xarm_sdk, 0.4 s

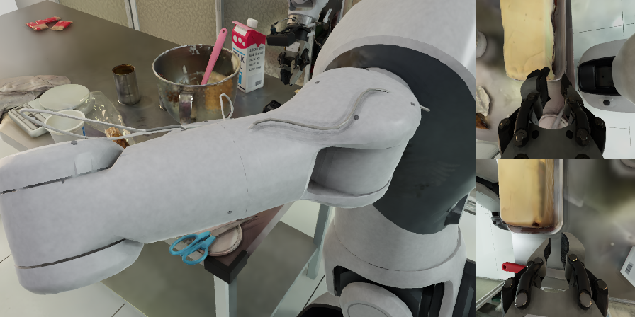R 356 -299 106, -16 58 -80, 97 -4 -22, 15. L 208 38 104, 11 -71 -69, -98 4 -20, 16. Camera -102 600 677, 43 -62 -65, -82 -57 0
right.set_servo_cartesian([356.1, -298.5, 105.5, -164.4, -34.0, 78.8])
right.set_gripper_position(108)
left.set_servo_cartesian([208.4, 37.6, 104.3, -164.2, -43.9, -103.2])
left.set_gripper_position(113)

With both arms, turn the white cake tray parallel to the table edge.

finish()
